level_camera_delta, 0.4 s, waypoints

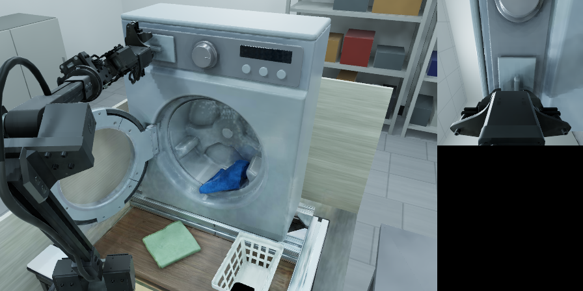R -135 179 650, 30 -3 95, 1 100 2, 29. Camera 613, 0 53 85, 100 0 0

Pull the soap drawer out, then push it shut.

R495507488497500500527
